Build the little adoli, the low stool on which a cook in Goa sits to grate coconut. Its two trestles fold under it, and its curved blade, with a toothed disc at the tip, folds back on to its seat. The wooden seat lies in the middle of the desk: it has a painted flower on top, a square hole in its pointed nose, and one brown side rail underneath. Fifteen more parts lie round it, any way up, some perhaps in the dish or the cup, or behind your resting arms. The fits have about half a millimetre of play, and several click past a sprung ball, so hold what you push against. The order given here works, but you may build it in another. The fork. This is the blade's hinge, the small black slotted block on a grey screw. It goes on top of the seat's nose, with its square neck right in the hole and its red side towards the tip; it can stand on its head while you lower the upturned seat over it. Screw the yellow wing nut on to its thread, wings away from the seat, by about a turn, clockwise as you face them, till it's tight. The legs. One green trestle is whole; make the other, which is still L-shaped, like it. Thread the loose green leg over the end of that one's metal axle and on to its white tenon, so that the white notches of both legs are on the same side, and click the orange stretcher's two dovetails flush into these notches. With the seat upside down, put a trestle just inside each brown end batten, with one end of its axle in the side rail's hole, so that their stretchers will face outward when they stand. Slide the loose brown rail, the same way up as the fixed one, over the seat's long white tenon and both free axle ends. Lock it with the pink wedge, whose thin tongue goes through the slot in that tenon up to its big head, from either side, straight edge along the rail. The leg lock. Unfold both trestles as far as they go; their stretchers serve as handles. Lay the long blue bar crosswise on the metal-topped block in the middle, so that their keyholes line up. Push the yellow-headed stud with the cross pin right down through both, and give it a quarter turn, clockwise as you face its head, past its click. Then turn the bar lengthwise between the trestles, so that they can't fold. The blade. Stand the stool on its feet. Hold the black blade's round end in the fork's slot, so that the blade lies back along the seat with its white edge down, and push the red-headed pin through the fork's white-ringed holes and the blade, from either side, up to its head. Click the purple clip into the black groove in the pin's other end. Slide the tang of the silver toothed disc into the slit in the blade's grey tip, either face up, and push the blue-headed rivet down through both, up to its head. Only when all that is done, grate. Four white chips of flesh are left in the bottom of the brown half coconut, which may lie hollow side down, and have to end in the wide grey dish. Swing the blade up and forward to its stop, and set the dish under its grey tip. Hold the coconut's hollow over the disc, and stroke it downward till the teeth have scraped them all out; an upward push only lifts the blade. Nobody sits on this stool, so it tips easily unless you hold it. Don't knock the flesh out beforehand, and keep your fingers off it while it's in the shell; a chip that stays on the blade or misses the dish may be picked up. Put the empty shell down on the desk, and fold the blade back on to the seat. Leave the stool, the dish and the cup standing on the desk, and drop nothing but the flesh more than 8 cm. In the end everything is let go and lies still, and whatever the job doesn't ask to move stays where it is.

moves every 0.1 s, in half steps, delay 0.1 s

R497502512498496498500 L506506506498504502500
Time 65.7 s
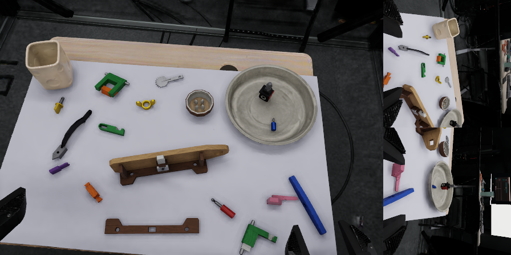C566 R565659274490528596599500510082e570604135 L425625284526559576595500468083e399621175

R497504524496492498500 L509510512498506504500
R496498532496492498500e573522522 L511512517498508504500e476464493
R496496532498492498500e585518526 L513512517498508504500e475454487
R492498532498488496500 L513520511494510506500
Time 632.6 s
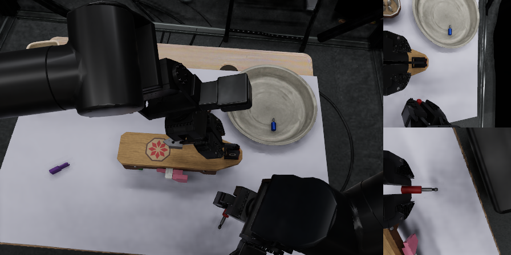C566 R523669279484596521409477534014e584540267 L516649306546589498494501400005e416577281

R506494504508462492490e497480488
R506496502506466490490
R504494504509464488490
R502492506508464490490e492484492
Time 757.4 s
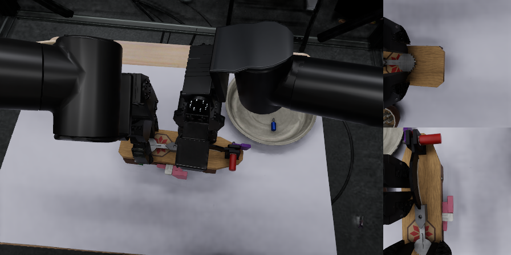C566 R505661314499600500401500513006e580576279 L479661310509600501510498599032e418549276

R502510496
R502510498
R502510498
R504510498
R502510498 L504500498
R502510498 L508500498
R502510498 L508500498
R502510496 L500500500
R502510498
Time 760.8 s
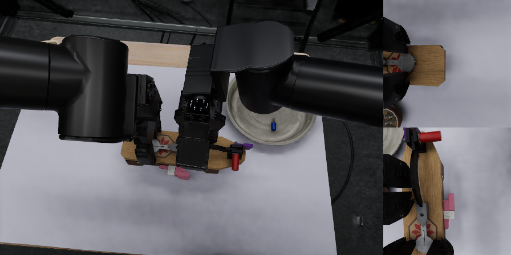C566 R506661314500600500401500514006e581576279 L480661309508600501510498599032e420549276

R498510496 L506498500
R498510496 L506498500
R498510496 L506498500
R498510494 L506498500
R498510494 L506498500
R498510496 L508498498
R500510496 L512498499
R498510494 L514498499
R498510494 L500500500
R498510494 L500500500
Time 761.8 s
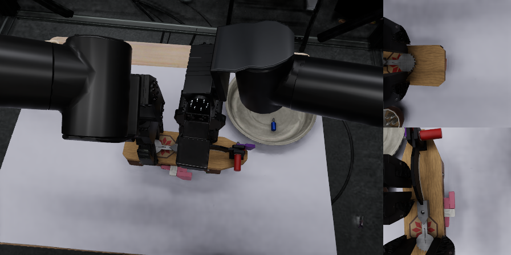C566 R506661314500600500401500514006e581576279 L482661309509600501511498599032e420549277

R498510494
R498510494
R498510494
R498510494 L498500500500496504490
R498510494 L496498500500492506490
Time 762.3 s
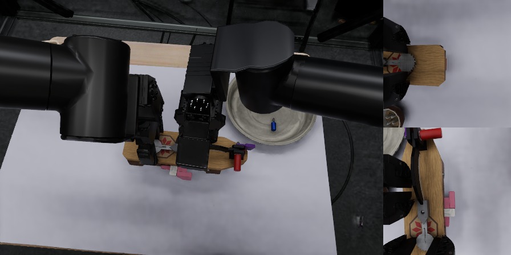C566 R506661314500600500401500514006e581576279 L482661309509600501510498599032e420549277

R500510494 L498498502500496504490
R500510494 L496500504
R500510494 L496502504
R500510494 L496502504
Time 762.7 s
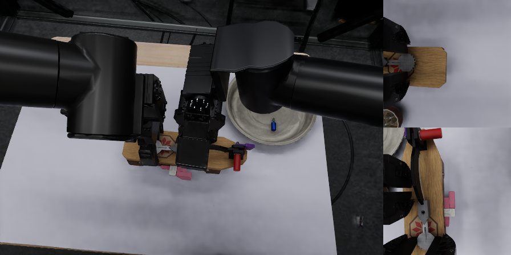C566 R506661314500600500401500514006e581576279 L482661308507600501508499600032e422548277

R500510494 L496500504
R500510494 L496500504
R500510494 L496500504
R500510494 L496500504
R500510492 L496500504
R500510492 L496500504
R500510494 L496500502
R502510494
R502510494
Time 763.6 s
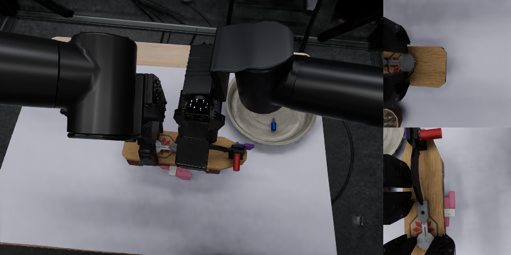C566 R506661314499600500401499514006e581576279 L482661309507600501508499600032e422549277

R502510492
R502510492 L500500500
R502510494 L502500500
R500510494 L504500500
R500510494 L506500500
R502510492 L506502498
R502510492 L506502498
R502510494 L504500500
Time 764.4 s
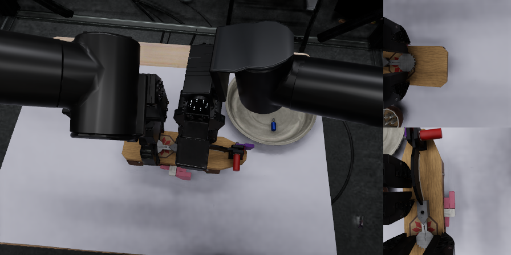C566 R506661314499600500401499514006e581576279 L482661309506600501508498600032e423549278

R500510494
R500510494
R502510494
R502510492
R502510492
R502510494
R500510494
R500510494 L504500498
R500510492 L504500498
R500510492 L504500498
R500510494
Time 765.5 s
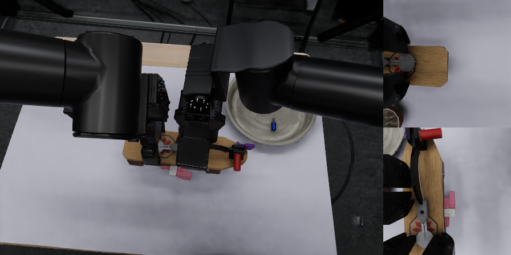C566 R506661314500600500401500514006e581576279 L483661309506600501508499600032e423549278

R500510494
R500510494
R498510494
R498510494
R498510492
R498510492
R500510492 L502500500500500500514
R500510492 L502500500500500500512
R498510494 L500500500500500500510
R500510494 L494500504
R500510492 L492502504
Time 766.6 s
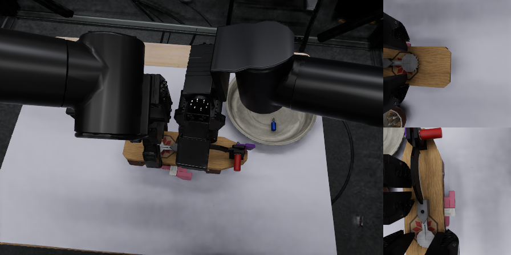C566 R506661314500600500401500514006e581576279 L484660308507600501508499600042e424549278

R500510492 L492502504
R500510492 L492502504
R500510492 L492502502
R500510492 L492502504
R500510492 L492502502
R500510492 L492502502
R500510492 L494502502
R500510492 L494502502
R500510492 L492502502
R500510492 L492502502
R500510492 L494502502
R500510492 L494502502
R500510492 L492500502
R500510492 L492500502
R500510492 L494502502
R500510492 L494502502
R500510492 L492502502
R500510492 L492502502
R500510492 L494502502
R500510492 L494502502
R500510492 L492502502
R500510492 L494500502
R500510492 L494500502
R500510492 L492502502
R500510492 L492502502
R500510492 L494500502
R500510492 L494500502
R500510492 L494502502
R500504492 L494502502
R500498492 L492500502
R500492492 L494500502
R500486496 L494502502
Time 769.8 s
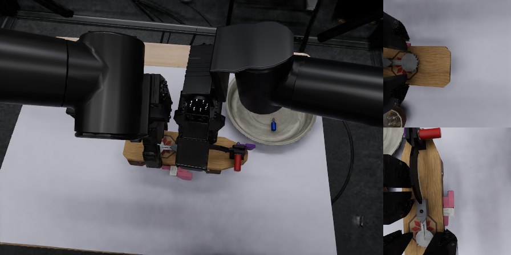C566 R506660313500600499401500514006e581575279 L484660309507600501508499600043e424549278

R500484500 L492502502
R500488500 L492502502
R500492500 L484494501
R498496500 L474486503
